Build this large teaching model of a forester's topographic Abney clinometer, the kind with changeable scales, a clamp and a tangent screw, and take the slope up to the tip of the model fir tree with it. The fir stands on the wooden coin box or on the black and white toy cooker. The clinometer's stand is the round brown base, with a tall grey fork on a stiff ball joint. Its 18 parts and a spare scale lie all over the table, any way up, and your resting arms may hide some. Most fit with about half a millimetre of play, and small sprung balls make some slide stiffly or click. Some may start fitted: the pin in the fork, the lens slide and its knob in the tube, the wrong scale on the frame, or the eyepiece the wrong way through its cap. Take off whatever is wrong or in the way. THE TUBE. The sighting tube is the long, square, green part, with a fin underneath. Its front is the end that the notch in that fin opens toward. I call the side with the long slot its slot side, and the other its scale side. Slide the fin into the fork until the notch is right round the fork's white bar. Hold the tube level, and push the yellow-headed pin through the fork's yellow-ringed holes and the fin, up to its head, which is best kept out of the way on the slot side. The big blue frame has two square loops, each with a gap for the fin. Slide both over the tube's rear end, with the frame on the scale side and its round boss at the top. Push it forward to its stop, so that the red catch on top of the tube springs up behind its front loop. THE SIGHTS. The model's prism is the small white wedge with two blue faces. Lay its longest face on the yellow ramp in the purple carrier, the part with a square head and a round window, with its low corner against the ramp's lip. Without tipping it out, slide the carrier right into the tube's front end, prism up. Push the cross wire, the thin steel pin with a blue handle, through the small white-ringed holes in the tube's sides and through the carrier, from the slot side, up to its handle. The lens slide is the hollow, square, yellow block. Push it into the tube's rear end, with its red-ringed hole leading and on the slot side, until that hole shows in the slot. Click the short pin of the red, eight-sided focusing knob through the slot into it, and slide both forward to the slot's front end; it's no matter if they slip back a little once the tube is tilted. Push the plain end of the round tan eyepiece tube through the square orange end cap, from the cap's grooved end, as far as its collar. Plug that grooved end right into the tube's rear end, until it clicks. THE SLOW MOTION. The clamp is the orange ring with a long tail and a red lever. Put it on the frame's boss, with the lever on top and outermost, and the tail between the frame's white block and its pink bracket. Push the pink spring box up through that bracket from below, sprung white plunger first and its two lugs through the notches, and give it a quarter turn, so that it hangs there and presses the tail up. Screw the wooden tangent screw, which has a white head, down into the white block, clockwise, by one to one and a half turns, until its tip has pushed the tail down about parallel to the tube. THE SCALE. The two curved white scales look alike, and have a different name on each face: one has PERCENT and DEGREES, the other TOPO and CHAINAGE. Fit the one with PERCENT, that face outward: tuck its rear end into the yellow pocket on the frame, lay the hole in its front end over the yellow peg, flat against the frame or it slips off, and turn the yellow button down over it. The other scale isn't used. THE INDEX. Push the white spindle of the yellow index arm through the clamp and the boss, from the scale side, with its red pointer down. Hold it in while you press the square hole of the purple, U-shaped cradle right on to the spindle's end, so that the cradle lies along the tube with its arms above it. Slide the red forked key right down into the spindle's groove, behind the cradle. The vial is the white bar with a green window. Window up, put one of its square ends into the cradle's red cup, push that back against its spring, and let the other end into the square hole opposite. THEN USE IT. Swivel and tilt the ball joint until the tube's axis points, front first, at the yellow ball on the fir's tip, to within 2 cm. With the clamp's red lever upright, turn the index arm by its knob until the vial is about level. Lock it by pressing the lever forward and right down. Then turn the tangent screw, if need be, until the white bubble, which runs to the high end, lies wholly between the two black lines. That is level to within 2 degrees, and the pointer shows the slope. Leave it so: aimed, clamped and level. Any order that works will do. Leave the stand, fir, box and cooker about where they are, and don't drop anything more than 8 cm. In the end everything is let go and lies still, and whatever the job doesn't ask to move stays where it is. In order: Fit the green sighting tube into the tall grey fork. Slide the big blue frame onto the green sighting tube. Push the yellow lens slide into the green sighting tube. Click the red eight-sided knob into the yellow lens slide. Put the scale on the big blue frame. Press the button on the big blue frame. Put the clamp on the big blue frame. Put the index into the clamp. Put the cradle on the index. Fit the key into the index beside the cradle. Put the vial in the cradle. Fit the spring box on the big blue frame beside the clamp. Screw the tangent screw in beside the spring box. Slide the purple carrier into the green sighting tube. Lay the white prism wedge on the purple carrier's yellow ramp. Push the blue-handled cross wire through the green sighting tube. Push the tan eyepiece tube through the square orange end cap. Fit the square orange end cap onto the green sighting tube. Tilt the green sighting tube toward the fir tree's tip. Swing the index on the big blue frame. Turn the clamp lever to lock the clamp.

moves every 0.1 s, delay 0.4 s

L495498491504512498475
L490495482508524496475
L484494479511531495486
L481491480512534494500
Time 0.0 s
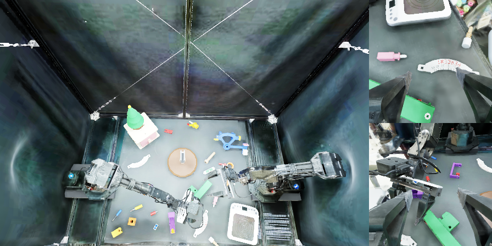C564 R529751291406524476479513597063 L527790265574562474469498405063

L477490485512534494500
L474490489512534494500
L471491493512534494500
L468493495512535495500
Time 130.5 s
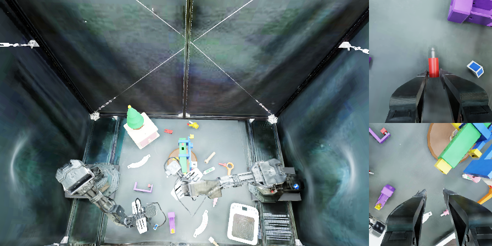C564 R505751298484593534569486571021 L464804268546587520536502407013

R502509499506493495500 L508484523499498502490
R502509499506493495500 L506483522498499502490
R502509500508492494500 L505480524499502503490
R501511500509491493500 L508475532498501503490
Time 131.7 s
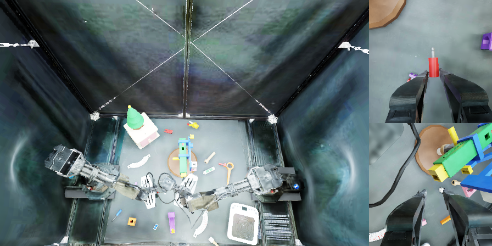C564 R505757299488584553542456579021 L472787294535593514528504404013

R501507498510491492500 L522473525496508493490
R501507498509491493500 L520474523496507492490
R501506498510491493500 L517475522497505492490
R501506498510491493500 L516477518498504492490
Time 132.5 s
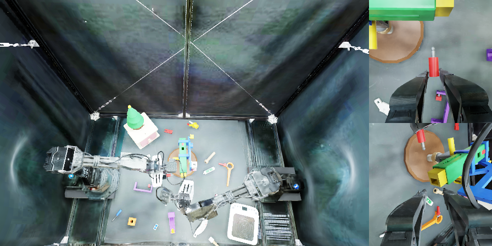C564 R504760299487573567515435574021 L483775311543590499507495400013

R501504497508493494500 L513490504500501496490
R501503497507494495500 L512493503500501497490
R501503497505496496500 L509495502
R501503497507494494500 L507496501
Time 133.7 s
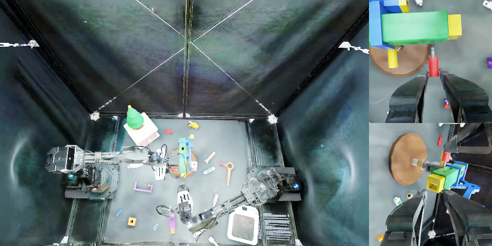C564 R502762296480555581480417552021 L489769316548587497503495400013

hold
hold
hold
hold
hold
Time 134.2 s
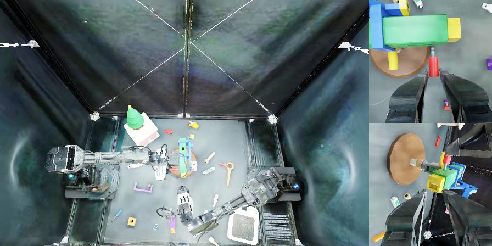C564 R502762296480554581479416551021 L489769316549587497503494400013

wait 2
L501500500500500499490
L502501499500500498490
L502502500
L501503500
L501503500
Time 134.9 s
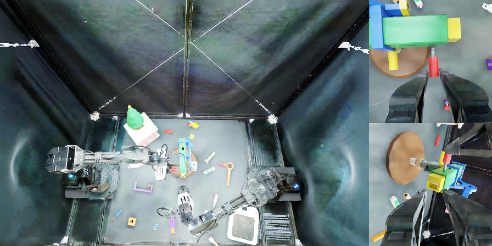C564 R503762296480554582479416550021 L490769316549587497503495400013

L502503499
L503503500
L504502500
L505500499
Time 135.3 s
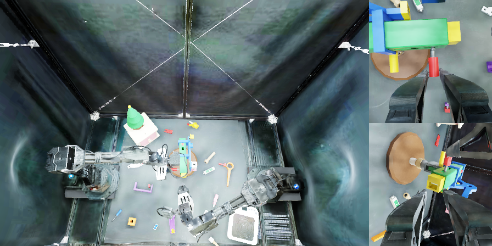C564 R503762296480554582479416550021 L491769316551586497503495400013

L506499500
L505500500
L502499499
hold
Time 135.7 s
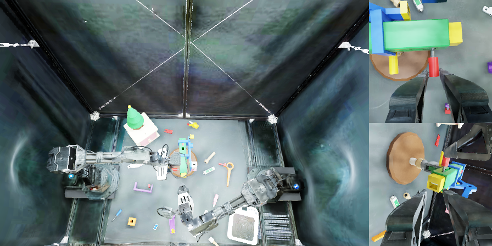C564 R503762296480554582479416550021 L492770316550586497503495400013

hold
hold
hold
hold
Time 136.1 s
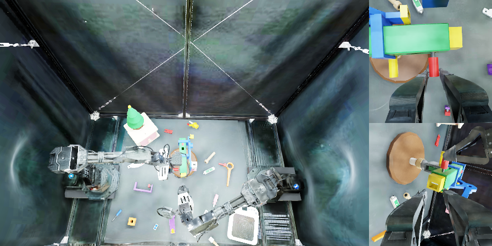C564 R503762296480554582479416550021 L493770316551586497503494400013

hold
L503500500
L505500500
L506500500501500500490
L507499500
L505499500
L502500500
hold
L502499499
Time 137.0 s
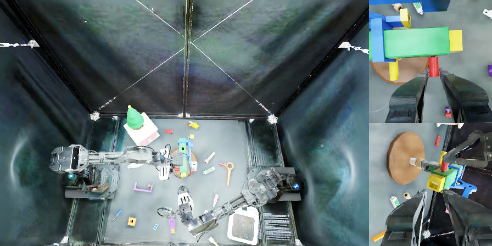C564 R503762296480554582479416550021 L494770316550586497503495400013

hold
hold
L502499500
hold
hold
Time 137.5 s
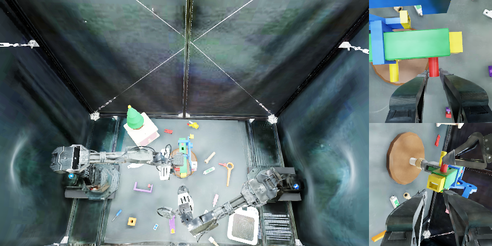C564 R503762296480554582479416550021 L494770316550586497503495400013

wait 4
L500499505500497499490
L499499510500494499490
L499500514500495499490
L498501518501497500490
L496502523
L497502527501497500490
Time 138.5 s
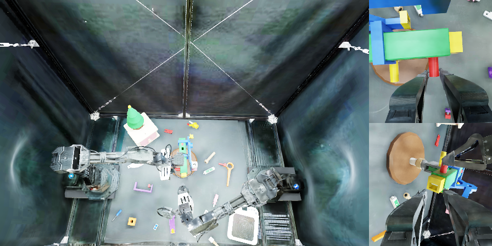C564 R503762296480554582479416550021 L495770316551586498505495400013

L496502526500497500490
L497501523
L497501519
L498500517
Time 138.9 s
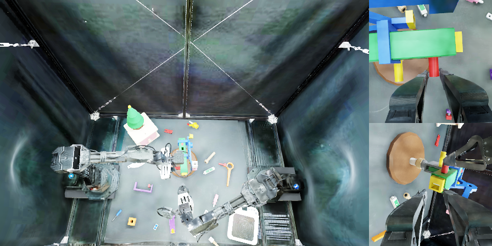C564 R503762296480554582479416550021 L495770320551586499507495400013

L498500516
L498500512
L498500514
L498500515
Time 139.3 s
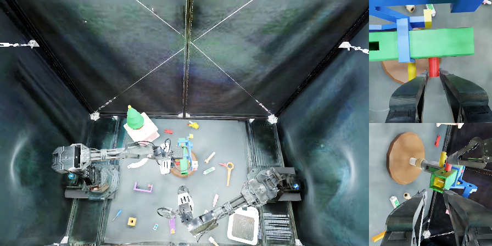C564 R503762296480554582479416550021 L495770325551586499508495400013

L498501514
L498500512
L498500510
L498500509
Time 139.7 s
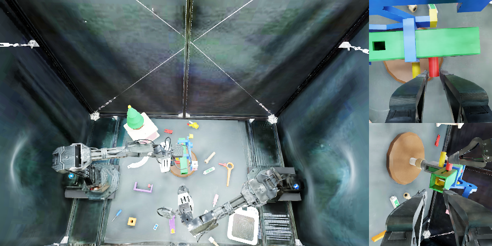C564 R503762296480554582479416550021 L494770326551586499507494400013

L498500509
L498501506
hold
hold
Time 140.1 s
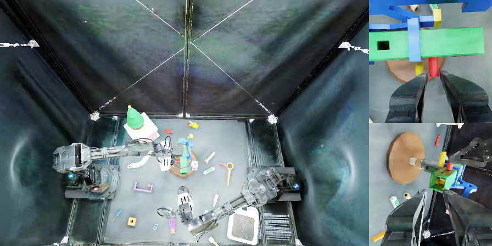C564 R503762296480554582479416550021 L494770328551586499508494400013

hold
hold
hold
hold
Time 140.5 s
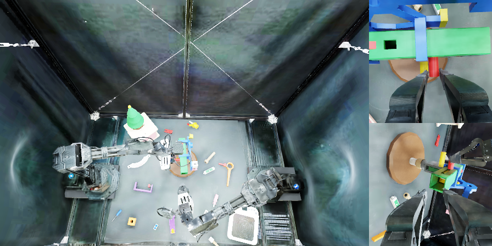C564 R503762296480554582479416550021 L494770329551586500508495400013

hold
R503510493495497496500 L499500501
R506520486491495493500 L500499500
R509528479487493490525 L500500500500500500518
R511529475486492490525 L500499500500500500518
R508517481490494493514 L500500499500500500514
R509515479489494494500 L495493494
R511519476486494493500 L491486493
R509514481489495495500 L492485493
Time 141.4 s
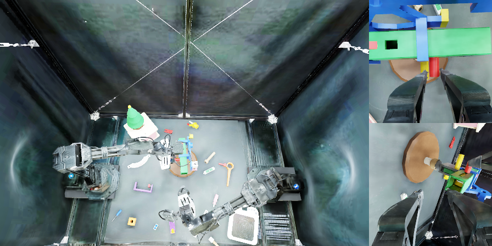C564 R505773290482566573466426558045 L494770331552586500510495401028

R511514478488494495500 L491483495
R513517474486493494500 L489483495
R510513477488494495500 L491485495
R512513475488494495500 L496491495
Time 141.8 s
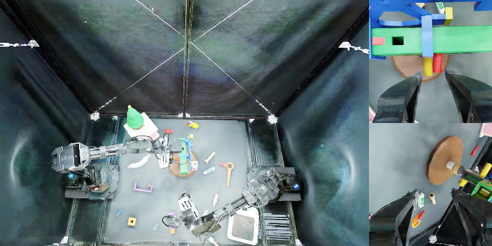C564 R508781284485576563456437565046 L492768331551586500509495401030

R514515472485494494500 L499496494
R512510475487495495500 L499498495
R513511473487495496500 L499497495
R516512470485495495500 L499498495
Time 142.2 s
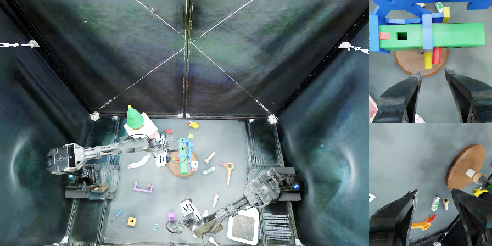C564 R512788277487585551448450569046 L489763331551586500510495401030

R513510473487495496500 L500498495
R514509472486496496500 L500499496
R516509469484496496500 L500500497
R514506472486496497500 L501501497
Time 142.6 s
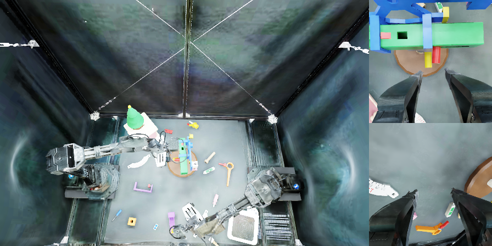C564 R517794268492593537441466573046 L489763331551586500509495401030

R513504473487496498500 L501501498
R511502475488497498500 L500501499
R511501477489498498500
R509500481491498499500
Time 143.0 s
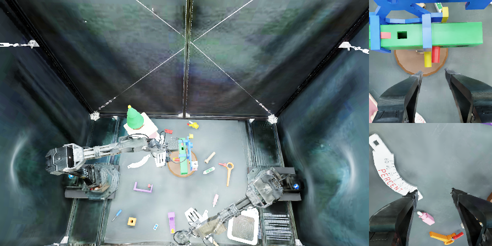C564 R522799259496598521436481575046 L489763331551586500509495401030

R506498486493498500500
R505497487494498500500
R505497489495499500500
R505497487494499500500
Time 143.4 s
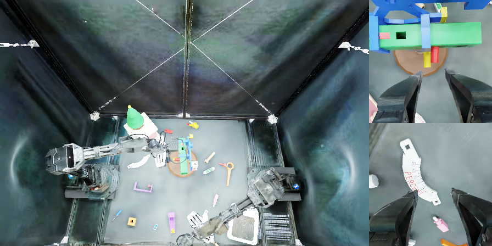C564 R526802253499599510435492575046 L489763330551586500509495401030

R505497487494498500500
R505497488494498500500
R505497488495498500500
R503496491496499500500
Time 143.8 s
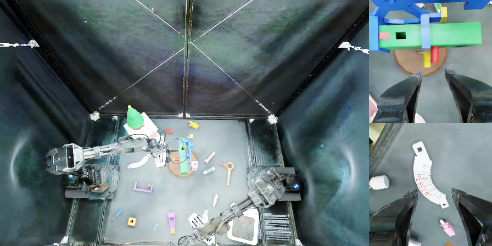C564 R528802250500600506434496575046 L489763330551586500509495401030

R502496494497499500500
R501495496
R501495496
R500495497
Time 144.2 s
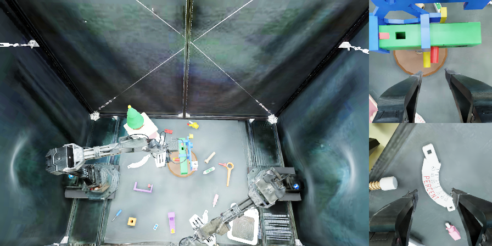C564 R529803247501600502434500575046 L489763330551586500509495401030

R500495497
R500496498
R500498498
hold
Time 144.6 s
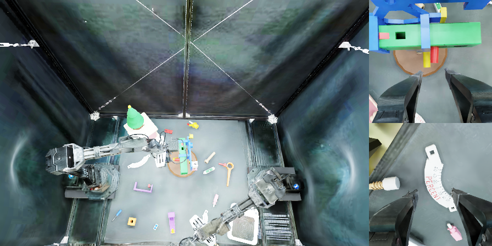C564 R529803247501600501434500575046 L489763330551586500509495401030

hold
hold
R500508500
R499514500
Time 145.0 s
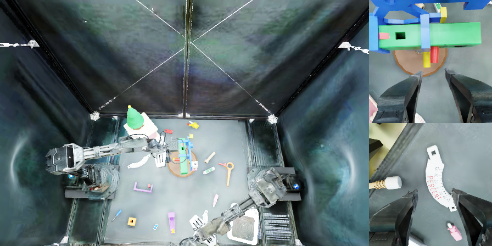C564 R529802246501600500433501574046 L489763330551586500509495401030

R500519501
R501521502
R502522502
R502520503
R502518502
R502515503
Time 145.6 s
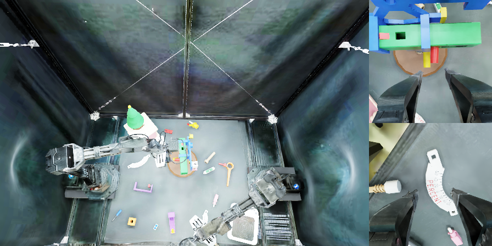C564 R528805246499600498433501574046 L489763330551586500509495401030

R502515503
R502517503
R502516503
R502513503
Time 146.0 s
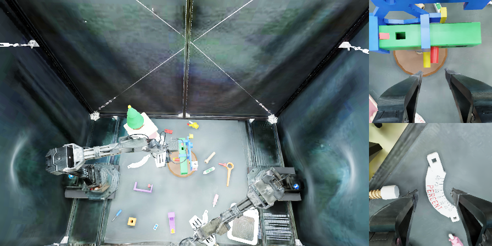C564 R528808246499600498433501574046 L489763330551586500509495401030

R503511503
R503510503
R503509503
R502509503502500498493
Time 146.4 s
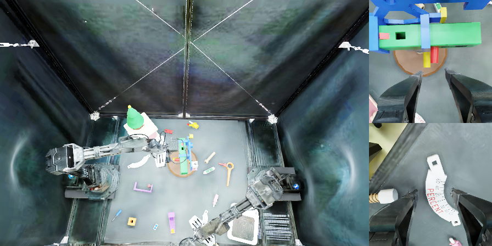C564 R528810245499600498433501574046 L489763330551586500509495401030

R502507502501500499493
R501504502
hold
hold
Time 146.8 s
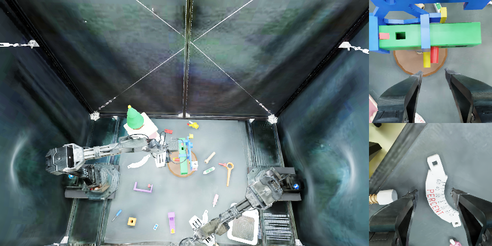C564 R529811246500600499433501574044 L489763330551586500509495401030

hold
R500500500500500500486
R500500500500500500486
R500500500500500500493
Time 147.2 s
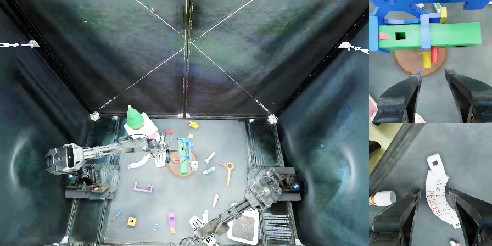C564 R529812246500600499433501574040 L489763330551586500509495401030

hold
hold
hold
R500501500500500500474
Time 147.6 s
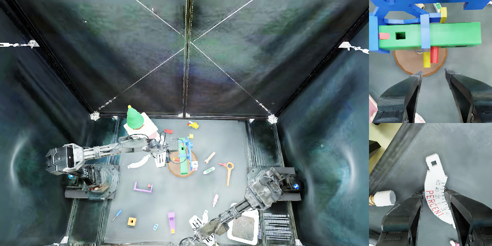C564 R529812246500600499433501574027 L489763330551586500509495401030

R500500500500500500474
R500501500500500500475
R500500500500500500475
R501500500500500500475
hold
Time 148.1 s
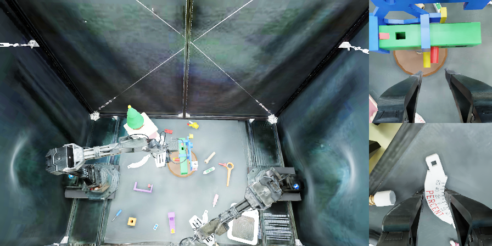C564 R529812246500600499433501574026 L489763330551586500509495401030

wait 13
R500490499 L505492510501503502500
R500481499 L510485520502506503500
R494475509502502504490 L517473536502509504500
R485470517503503509490 L519466549502512504500
R475470533505505516490 L510468543502515504500
R470475549507507519490 L502474533502517503500
R467474558507506523490 L495482516501519502500
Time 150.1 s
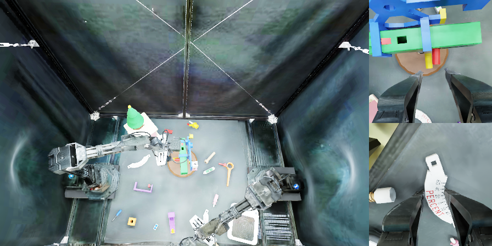C564 R530810248501600502433500574026 L492760334547588497499497400030

R468472561508505524490 L491486506501520502500
R470468561507503526490 L489488501500520501500
R474467560507502527490 L489489498500521501500
R480462559506498528490 L491490500499520500500
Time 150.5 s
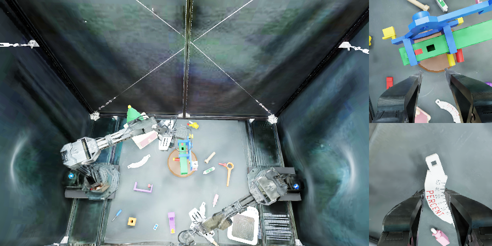C564 R521804262482598510440481577026 L493752346540591490477499403030

R486460559506494529490 L494489501499520499500
R502463551503487527490 L514493512499519498500
R517468541501482524490 L532498520499519498500
R536489524498477514490 L540504525499516498500
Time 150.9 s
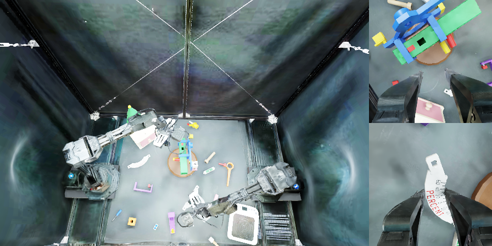C564 R512794283454587519451458576025 L489750344533592479450499413030

R548508511497474504490 L539507524499515498500
R540526506494472499490 L532508521499512497500
R527535508490473497490 L525508517499510497500
R512521516487479507481 L514502512500505497500
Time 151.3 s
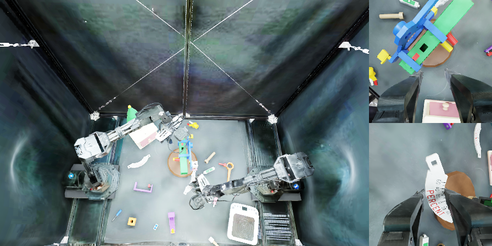C564 R516784298428569508453444568025 L498751349528591471430498428030

R505508521487483516500 L505495507
R499488533491492528500 L501491504
R500500500500500500500 L500500500500500500500
R500500500500500500500
